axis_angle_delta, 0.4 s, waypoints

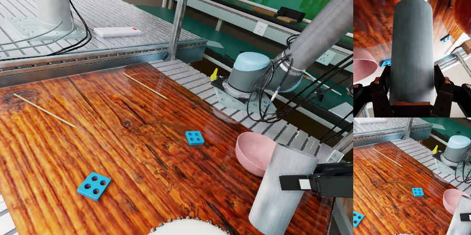R 438 286 123, 28 -72 -63, 90 -3 43, 64. Camera 753 242 364, -66 -45 -60, -67 71 21

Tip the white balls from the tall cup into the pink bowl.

position: -2.0 -1.0 -1.4; rotation: 0.74 -0.54 -0.40 42.3; gripper: 5.4
